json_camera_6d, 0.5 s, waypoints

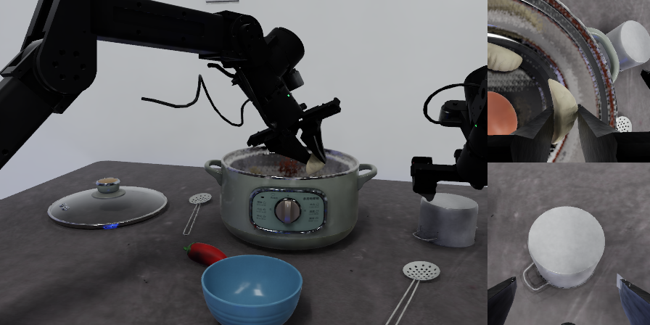R 340 56 662, 16 54 83, 97 6 -22, 90. L 120 -6 708, 59 71 39, 74 -28 -61, 20. Camera 306, 0 -97 -24
{"right": {"position": [0.340, 0.056, 0.662], "rotation": [0.165, -0.840, 0.517, 0.974, 0.056, -0.219], "gripper": 0.090}, "left": {"position": [0.120, -0.006, 0.708], "rotation": [0.321, -0.647, 0.692, 0.741, -0.284, -0.609], "gripper": 0.020}}

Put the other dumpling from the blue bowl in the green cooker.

{"right": {"position": [0.340, 0.057, 0.662], "rotation": [0.153, -0.840, 0.520, 0.976, 0.045, -0.214], "gripper": 0.091}, "left": {"position": [0.136, 0.033, 0.723], "rotation": [0.322, -0.660, 0.679, 0.725, -0.289, -0.625], "gripper": 0.000}}
